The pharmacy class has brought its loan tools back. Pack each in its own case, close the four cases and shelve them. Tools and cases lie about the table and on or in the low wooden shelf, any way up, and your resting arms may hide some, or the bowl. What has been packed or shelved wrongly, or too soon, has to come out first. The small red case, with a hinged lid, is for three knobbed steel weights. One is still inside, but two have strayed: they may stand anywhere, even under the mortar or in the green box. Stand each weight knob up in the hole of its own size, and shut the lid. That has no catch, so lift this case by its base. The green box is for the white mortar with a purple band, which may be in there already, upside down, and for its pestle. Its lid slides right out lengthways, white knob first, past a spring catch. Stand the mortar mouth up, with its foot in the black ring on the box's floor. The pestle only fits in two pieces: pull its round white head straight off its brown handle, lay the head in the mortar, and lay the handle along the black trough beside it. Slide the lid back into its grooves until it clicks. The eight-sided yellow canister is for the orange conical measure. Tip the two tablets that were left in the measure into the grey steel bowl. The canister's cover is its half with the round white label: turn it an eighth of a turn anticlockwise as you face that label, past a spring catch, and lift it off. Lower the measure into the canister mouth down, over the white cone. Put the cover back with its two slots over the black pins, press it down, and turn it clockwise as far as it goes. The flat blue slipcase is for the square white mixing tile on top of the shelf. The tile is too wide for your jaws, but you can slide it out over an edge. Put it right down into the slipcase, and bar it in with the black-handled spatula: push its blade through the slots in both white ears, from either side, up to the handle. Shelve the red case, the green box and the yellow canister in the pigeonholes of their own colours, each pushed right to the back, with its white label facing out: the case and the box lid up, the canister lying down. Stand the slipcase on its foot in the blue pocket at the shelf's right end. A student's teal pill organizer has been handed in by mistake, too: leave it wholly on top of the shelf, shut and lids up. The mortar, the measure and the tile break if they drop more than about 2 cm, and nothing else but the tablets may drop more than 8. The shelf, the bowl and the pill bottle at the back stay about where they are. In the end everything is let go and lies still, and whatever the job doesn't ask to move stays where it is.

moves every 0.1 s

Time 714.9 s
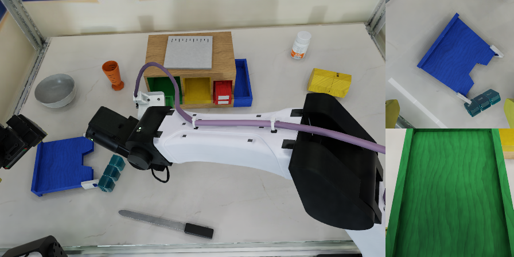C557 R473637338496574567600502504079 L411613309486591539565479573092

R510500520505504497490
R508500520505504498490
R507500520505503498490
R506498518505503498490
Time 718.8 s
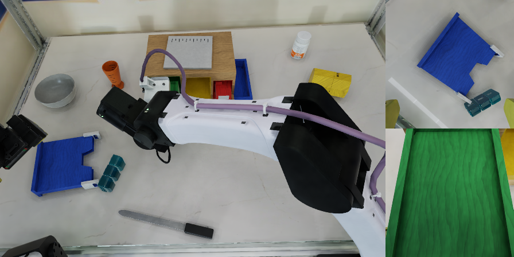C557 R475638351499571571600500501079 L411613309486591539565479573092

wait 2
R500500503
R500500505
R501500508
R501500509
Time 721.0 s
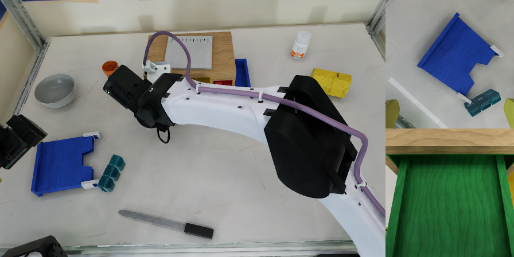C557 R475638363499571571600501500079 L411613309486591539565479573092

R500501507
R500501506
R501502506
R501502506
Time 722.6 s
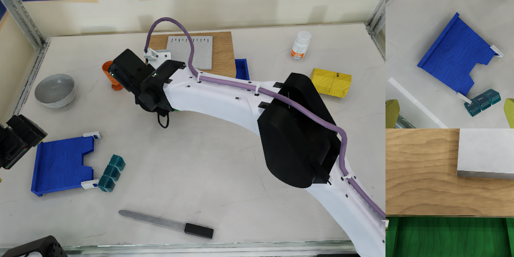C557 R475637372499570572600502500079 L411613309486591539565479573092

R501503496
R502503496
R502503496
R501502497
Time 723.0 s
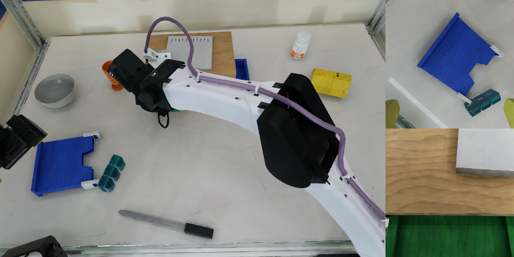C557 R475638372500571571600500500079 L411613309486591539565479573092

R500502498
hold
hold
hold
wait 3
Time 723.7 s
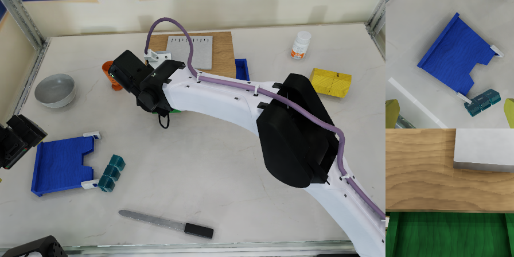C557 R475638372500571570600499500079 L411613309486591539565479573092

R499499500500500501514
R500498500500500501508
R500499500500500501507
hold
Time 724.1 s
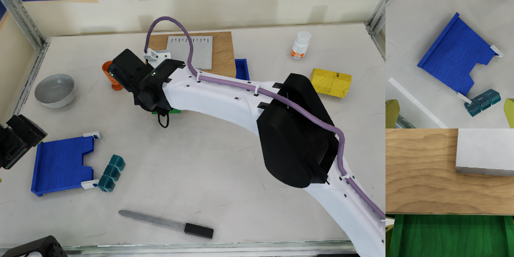C557 R475638372500571571600500500087 L411613309486591539565479573092

hold
hold
hold
R497498487501501502500
R494496475503502504500
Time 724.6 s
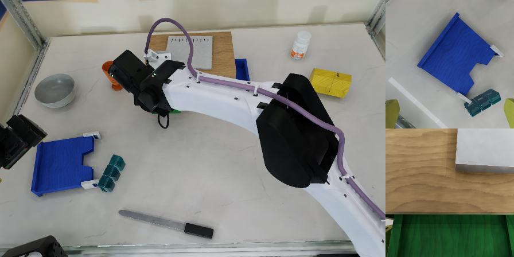C557 R475640371500571570600500499087 L411613309486591539565479573092

R497494466503502503500
R495484464504501504500
R495475474505501505500
R499475482504501504500
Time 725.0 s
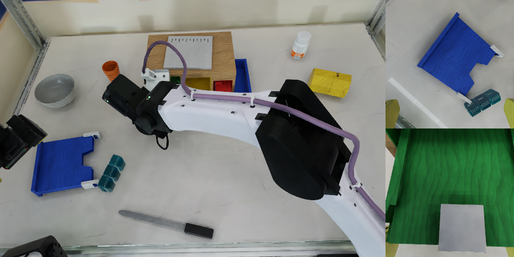C557 R474642360500572570600500500087 L411613309486591539565479573092

R503480487503501502500
R505486486
R503488488
R502489488
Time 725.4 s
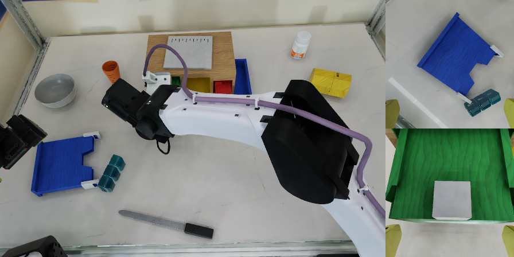C557 R475641357500571570600501499087 L411613309486591539565479573092

R502488490502500500500
R503488491
R503488491501500500500
R504490490501500499500
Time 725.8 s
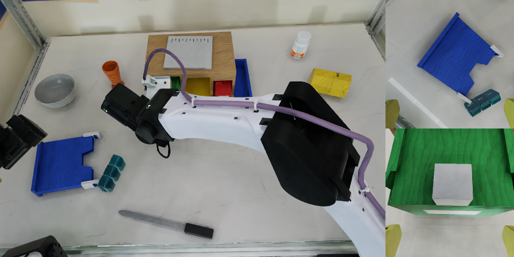C557 R475642355500572570600501500087 L411613309486591539565479573092

R504490491
R503490492
R503488494
R503487495502499499460
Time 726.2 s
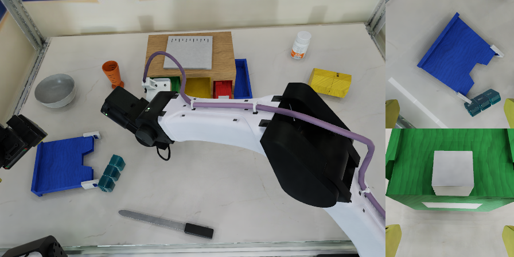C557 R475643354500572569600500500078 L411613309486591539565479573092

R503487496502499499460
R503487496502499499460
R502487497502499500472
R502491498501500499482
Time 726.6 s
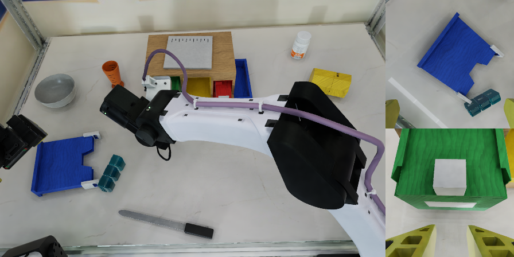C557 R475640353499571570600501500025 L411613309486591539565479573092

R502498499500500499495
R502503499
R501504499
R501504499
R501504499
R501504499
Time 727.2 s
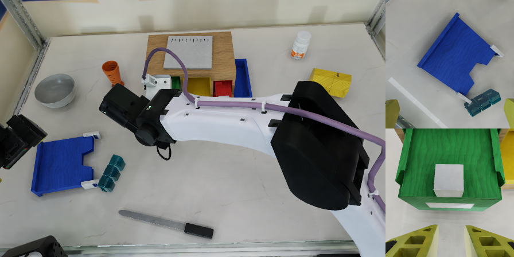C557 R475639353499570571600501500021 L411613309486591539565479573092

R501503499
R501503500
R500503500
R500502500
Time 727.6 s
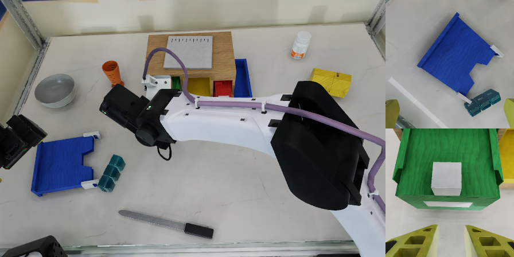C557 R476639353500571571600500500021 L411613309486591539565479573092

R499502500
R499502500
hold
R499502501
hold
hold
R499502500
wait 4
R499502500
R500502500
R500502500
R500503500
R500503500
R500503500
hold
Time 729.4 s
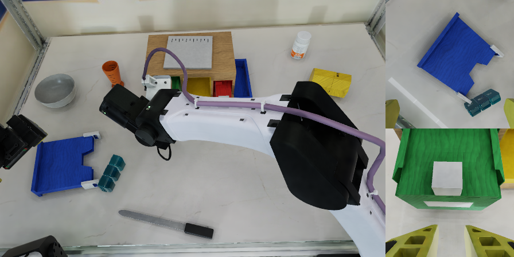C557 R476639353500571571600500500021 L411613309486591539565479573092

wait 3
R500500503
R500501506499499500500
R499501509
R499500510
R500500512
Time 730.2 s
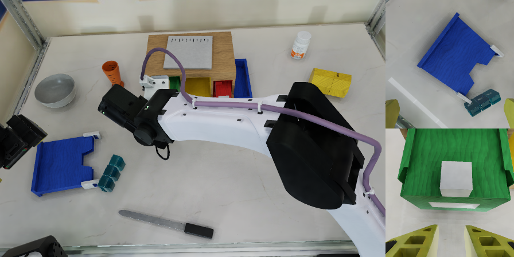C557 R474640354499571570600500501021 L411613309486591539565479573092

R502500514499499500500
R503500513
R503500512
R502499512
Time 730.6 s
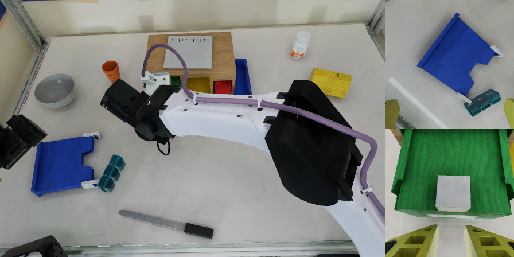C557 R475640356499572570600500501021 L411613309486591539565479573092

R501499512
R501499513
R502499514
R502499514
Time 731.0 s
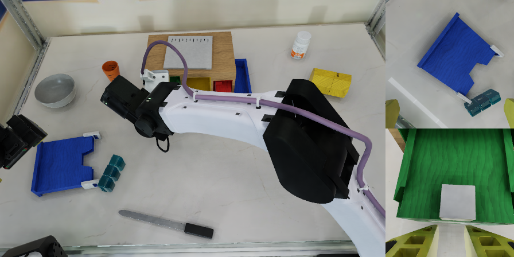C557 R474640358499572570600500502021 L411613309486591539565479573092

R504499515
R505499517
R505499516
R505499516
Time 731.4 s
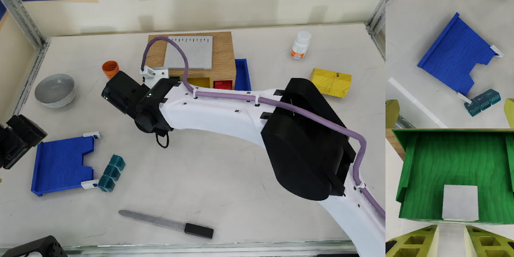C557 R474640360498572570600501502021 L411613309486591539565479573092

R506499516
R506499515
R506499516
R506499516
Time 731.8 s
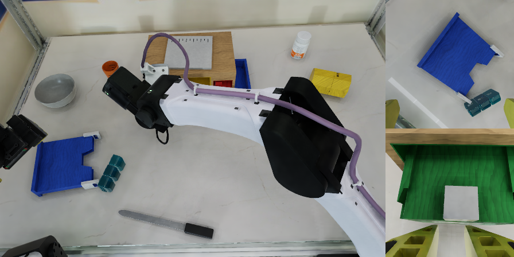C557 R473640363498572570600501502021 L411613309486591539565479573092

R506499515
R507499514
R506499513501502499500
R506499513
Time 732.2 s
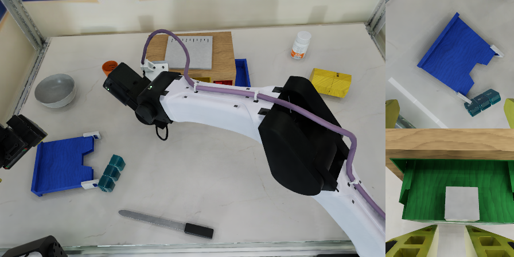C557 R473639365498572570600501502021 L411613309486591539565479573092

R506499511
R507499510
R508499510
R508499510
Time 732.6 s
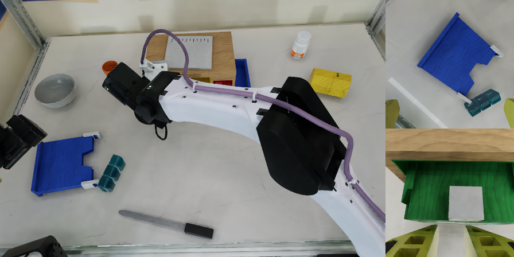C557 R473639365498572570600501502021 L411613309486591539565479573092

R508499510
R508499509
R506499506
R504499504
